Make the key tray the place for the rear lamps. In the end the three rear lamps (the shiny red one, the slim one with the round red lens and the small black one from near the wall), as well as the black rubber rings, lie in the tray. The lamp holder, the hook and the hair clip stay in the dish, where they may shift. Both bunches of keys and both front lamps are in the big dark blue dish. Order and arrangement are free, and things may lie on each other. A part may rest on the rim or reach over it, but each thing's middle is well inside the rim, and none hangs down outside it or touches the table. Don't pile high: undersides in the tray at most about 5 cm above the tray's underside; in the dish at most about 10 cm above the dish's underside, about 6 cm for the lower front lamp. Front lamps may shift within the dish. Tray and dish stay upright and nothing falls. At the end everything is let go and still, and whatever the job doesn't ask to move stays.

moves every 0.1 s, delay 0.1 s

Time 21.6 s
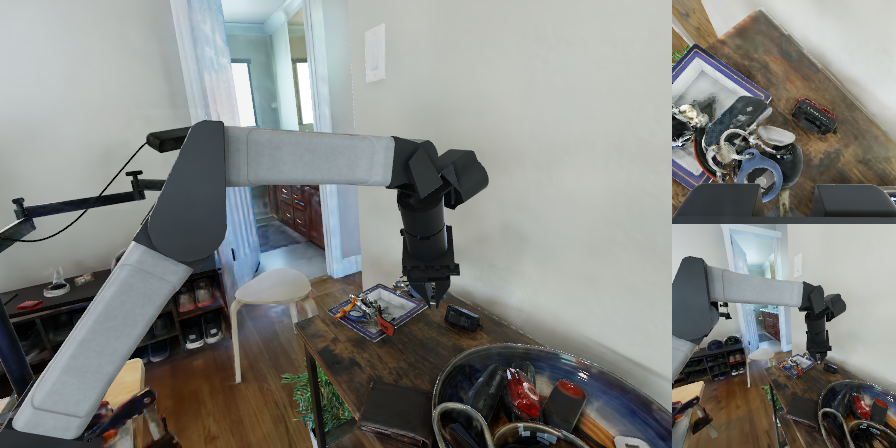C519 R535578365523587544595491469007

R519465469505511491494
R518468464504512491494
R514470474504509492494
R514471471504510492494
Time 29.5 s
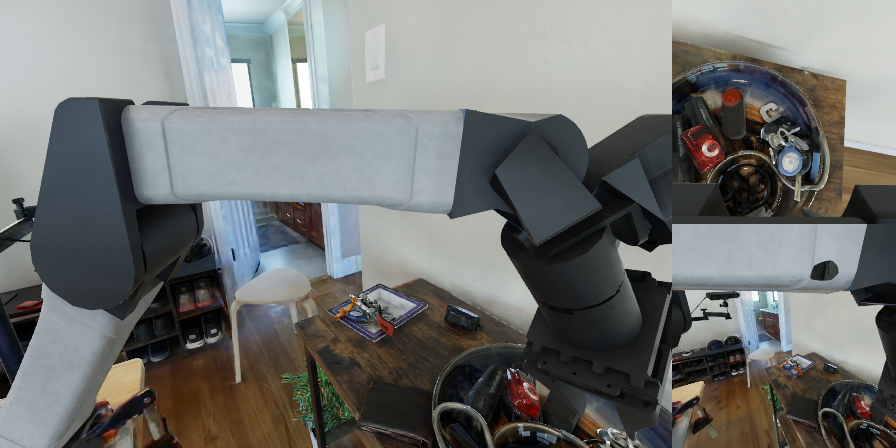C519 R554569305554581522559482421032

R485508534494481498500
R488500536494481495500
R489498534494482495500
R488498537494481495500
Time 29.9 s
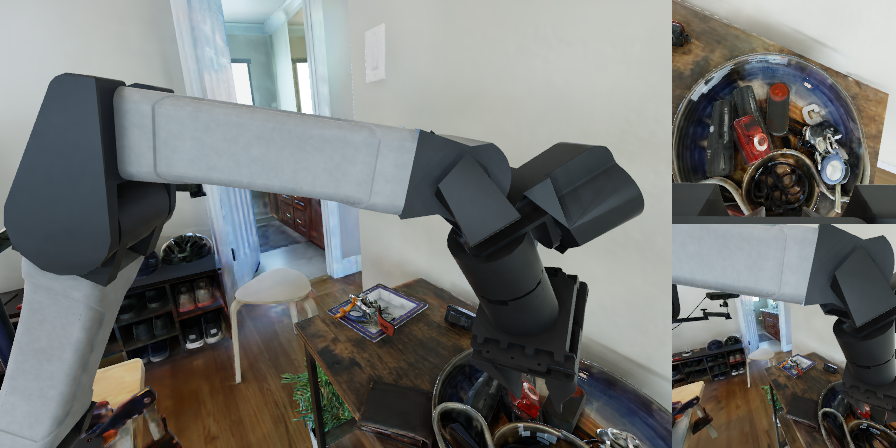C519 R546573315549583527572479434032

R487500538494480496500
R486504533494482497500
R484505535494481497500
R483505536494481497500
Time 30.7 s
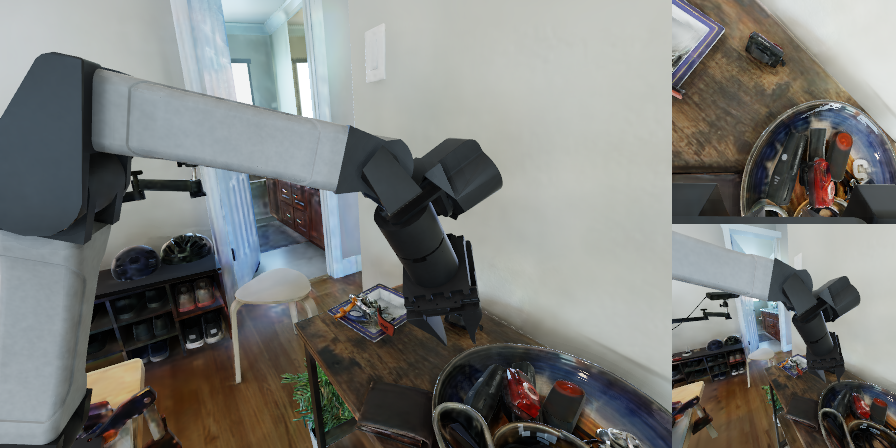C519 R534572338542583536589470466032

R483505533493482498500
R482506533492482498500
R483506528492484498500
R482506531492483498500
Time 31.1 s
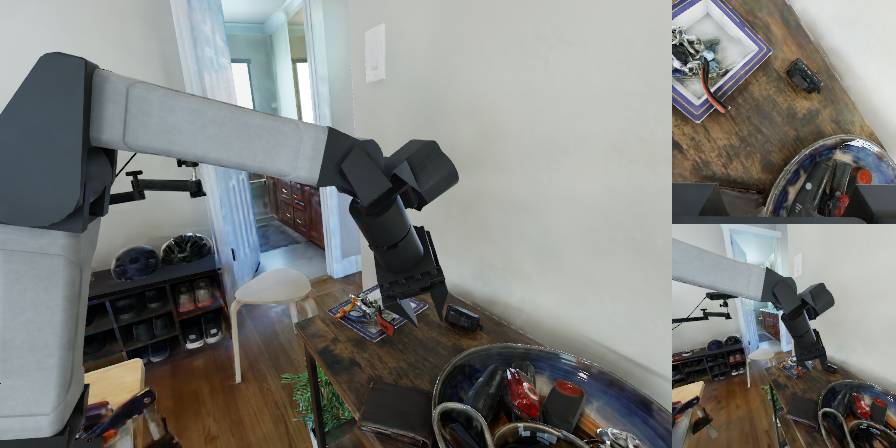C519 R527573349537584540593467485032

R480506532492482498500
R482506528492484498500
R480507530492483498500
R479507531491482498500
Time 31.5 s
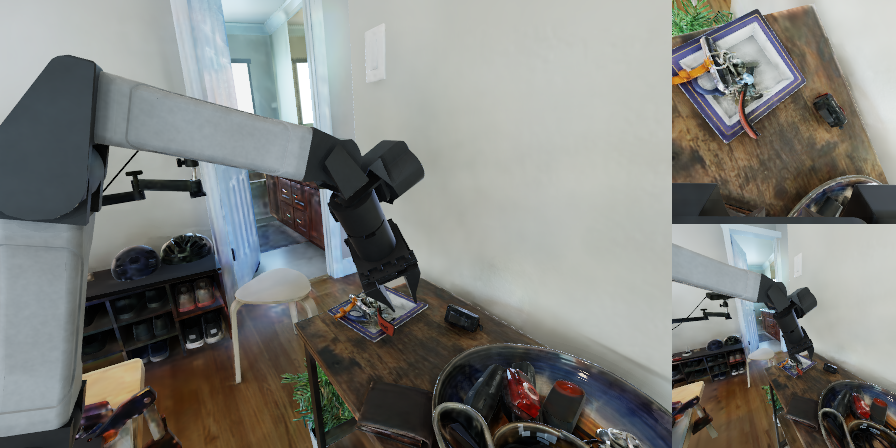C519 R521573360532585542593464503032

R481507527491484499500
R479508528491484499500
R478510529491484499500
R480510529491484499500
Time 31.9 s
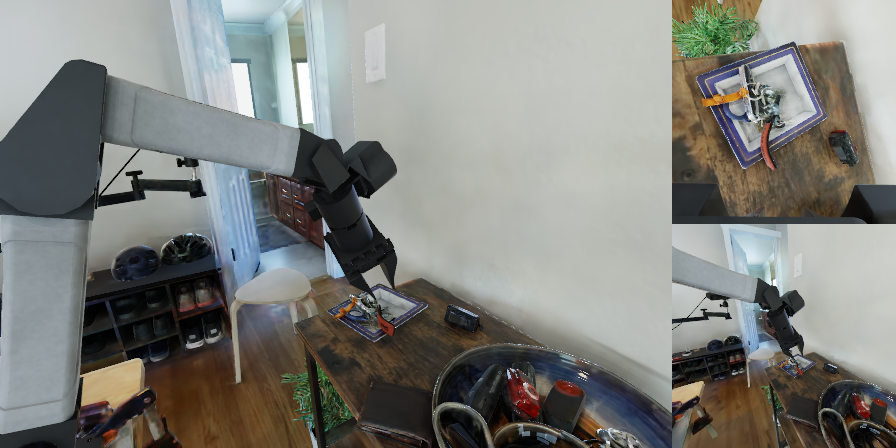C519 R515573371527586544590462521032

R482516529491486500500
R486520526492490501500
R491523522493493501500
R494524519493495501500
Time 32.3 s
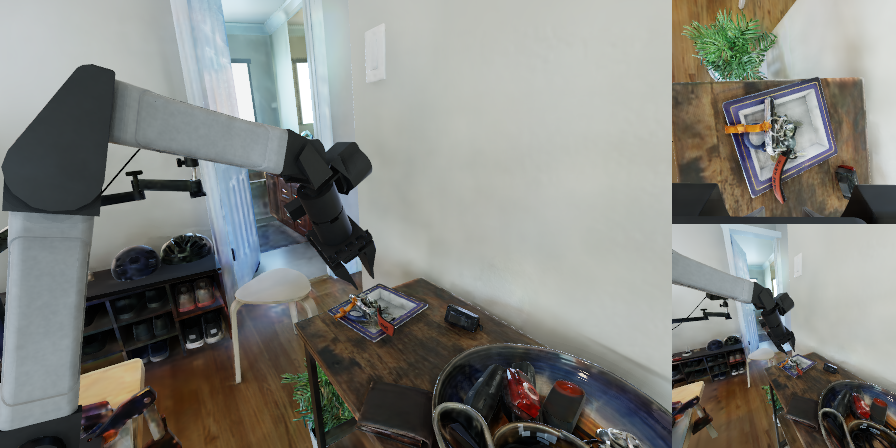C519 R508574380522587544585461534032

R497522517494496500500
R501517512495497500500
R503516511496499499500
R504516510497500499500
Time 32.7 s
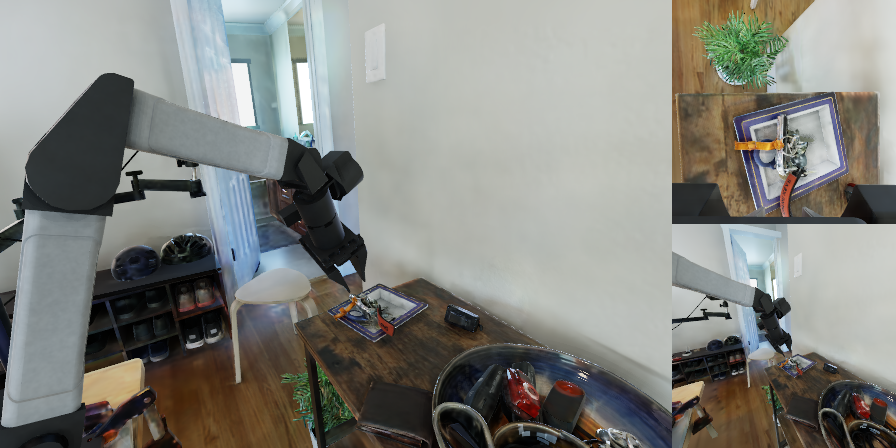C519 R505577384519589542584463539032

R504517511497500499500
R502519512497500500500
R501521511496500501500
R501522510496500502500
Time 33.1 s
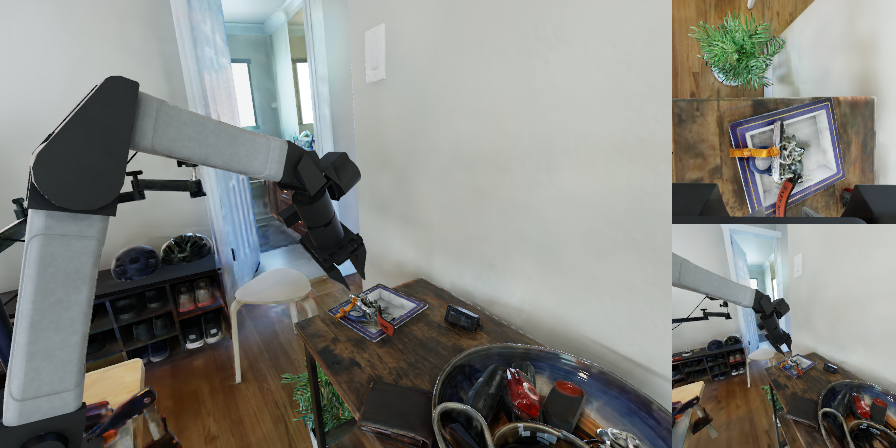C519 R505578386521588543583461540032

R501520508496500501500
R503516506497500501500
R504513505
R504513504
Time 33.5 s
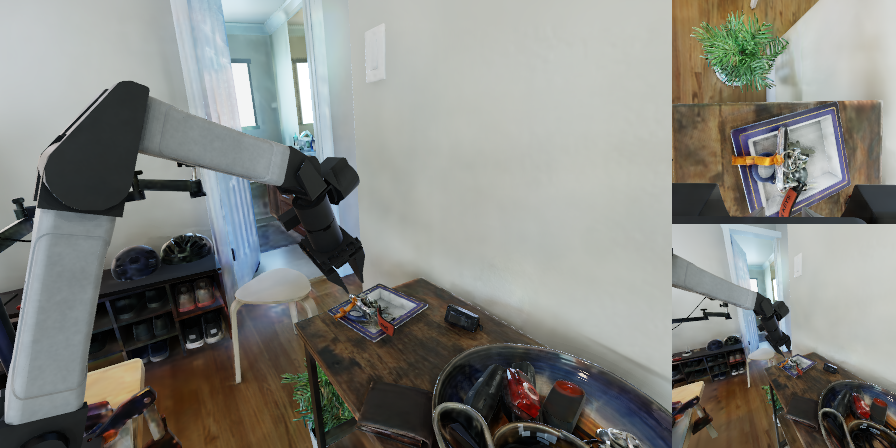C519 R504580388520589542583462540032

R503513504497501501500
R503513504497501501500
R502512503
R501507502
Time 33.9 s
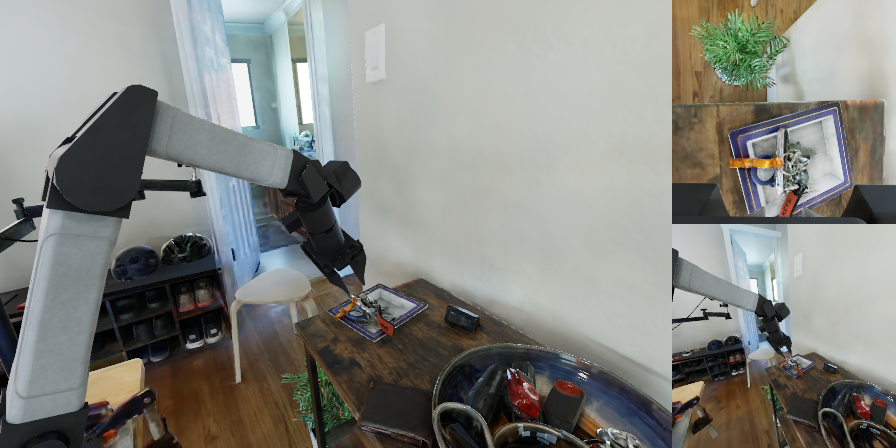C519 R505582389520589541584463540032

hold
R502497501
R501498501
R500499500
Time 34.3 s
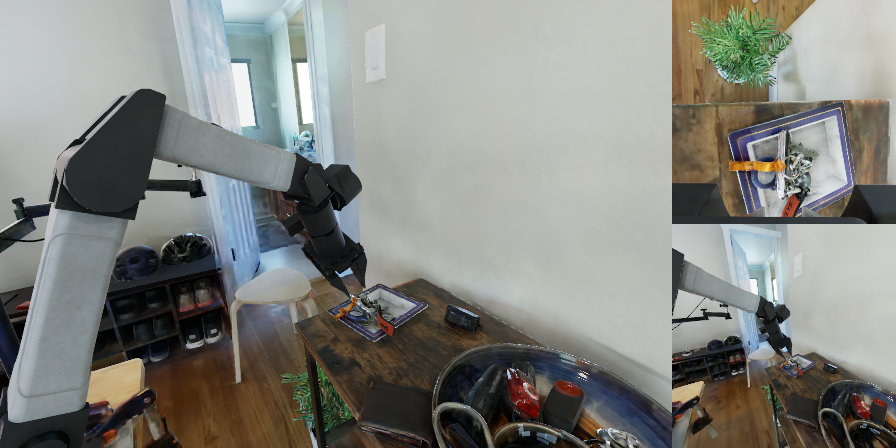C519 R505583389520590540584463540032

hold
hold
R496503508
R494504517
R492508526
